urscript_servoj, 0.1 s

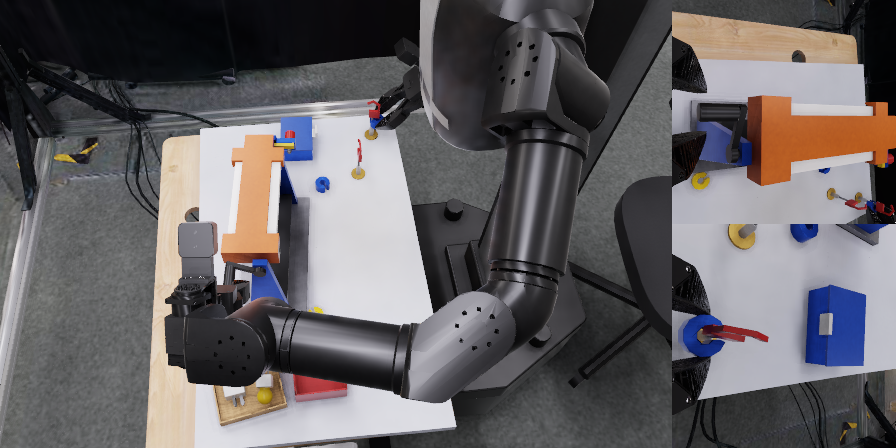R joints 64 -21 4 -112 -18 -3 -10, 109 -282 54, 67 0 -74, 0 -100 1, 34. L joints -46 62 -51 -86 20 5 -76, 450 253 288, -6 -64 -77, -99 10 0, 31. Camera 312 724 1192, -5 -53 -85, -99 10 0
servoj([1.1216, -0.3607, 0.0652, -1.9499, -0.3063, -0.0479, -0.1698]) # right
rq_move(162) # right
servoj([-0.8025, 1.0905, -0.8925, -1.5058, 0.3559, 0.0959, -1.3306]) # left
rq_move(169) # left

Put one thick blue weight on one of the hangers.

servoj([1.0870, -0.3632, 0.0735, -1.9386, -0.3113, -0.0305, -0.1702]) # right
rq_move(195) # right
rq_move(166) # left
